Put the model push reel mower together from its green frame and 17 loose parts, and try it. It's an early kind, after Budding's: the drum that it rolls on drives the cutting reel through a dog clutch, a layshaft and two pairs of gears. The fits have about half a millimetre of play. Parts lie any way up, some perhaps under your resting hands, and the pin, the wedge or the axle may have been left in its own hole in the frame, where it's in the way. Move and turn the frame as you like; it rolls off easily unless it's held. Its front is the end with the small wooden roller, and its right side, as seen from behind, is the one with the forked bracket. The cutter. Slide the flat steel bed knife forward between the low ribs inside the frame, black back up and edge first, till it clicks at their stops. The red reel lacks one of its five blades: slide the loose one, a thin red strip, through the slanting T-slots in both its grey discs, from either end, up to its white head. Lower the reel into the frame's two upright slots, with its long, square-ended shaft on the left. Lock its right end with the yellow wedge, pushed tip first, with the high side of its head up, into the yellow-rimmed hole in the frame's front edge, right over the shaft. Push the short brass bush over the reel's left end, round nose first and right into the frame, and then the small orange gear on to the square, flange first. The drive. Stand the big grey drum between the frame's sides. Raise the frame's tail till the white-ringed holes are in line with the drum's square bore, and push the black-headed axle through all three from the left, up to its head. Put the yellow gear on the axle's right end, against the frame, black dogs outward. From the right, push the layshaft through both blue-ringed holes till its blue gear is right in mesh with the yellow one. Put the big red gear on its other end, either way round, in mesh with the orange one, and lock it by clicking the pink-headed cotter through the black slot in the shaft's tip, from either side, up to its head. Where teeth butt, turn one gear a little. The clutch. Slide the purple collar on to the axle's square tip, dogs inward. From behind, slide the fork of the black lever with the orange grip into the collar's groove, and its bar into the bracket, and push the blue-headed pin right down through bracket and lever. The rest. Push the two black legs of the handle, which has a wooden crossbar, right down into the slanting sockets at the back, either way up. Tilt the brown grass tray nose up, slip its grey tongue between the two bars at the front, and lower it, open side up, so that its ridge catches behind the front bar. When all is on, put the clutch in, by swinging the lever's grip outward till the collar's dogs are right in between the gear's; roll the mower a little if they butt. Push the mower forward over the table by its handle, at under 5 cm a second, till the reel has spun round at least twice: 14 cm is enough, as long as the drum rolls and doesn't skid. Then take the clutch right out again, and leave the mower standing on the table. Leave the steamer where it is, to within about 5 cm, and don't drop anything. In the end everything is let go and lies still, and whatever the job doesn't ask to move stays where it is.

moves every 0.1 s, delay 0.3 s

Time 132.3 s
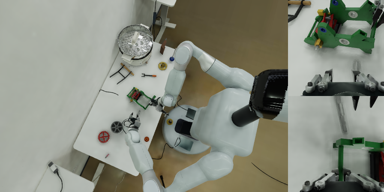C577 R508826308453588504428459555010e557690360 L480821286499576565591527470037e518713169

L514503481503494497500
L515503481503495497500
L515500475505492497500
L518504464504490496500
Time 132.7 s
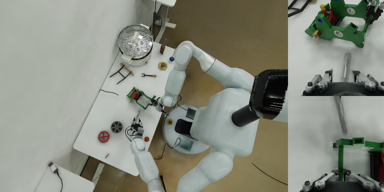C577 R508826308453588504428459555010e557690360 L485821275494573568595525482037e525712158

L514503479502494497500
L513502481503495497500
L514501475505492497500e523498480
L517505464505490496500e528496477
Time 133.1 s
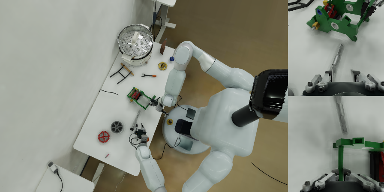C577 R508826308453588504428459555010e557690360 L490822265489569571597522494037e533710150

L514503480503495497500
L512502480503495497500
L514500475506492497500
L517506464505491496500
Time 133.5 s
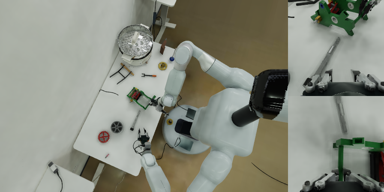C577 R508826308453588504428459555010e557690360 L495823255484566573598519504037e540709144

L514505478503495497500
L512503479503494497500
L513501474505492496500
L518506464505492495500
